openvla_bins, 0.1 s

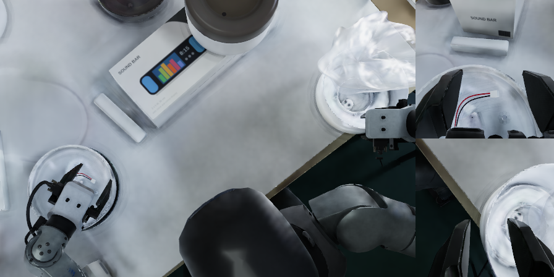R 305 -23 884, -50 2 87, 1 -100 3, 31. L -213 72 861, 34 -69 64, 85 51 10, 56. Camera 987, 0 -16 -99

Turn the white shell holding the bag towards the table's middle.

131 128 128 124 128 129 95 124 130 128 122 129 126 172
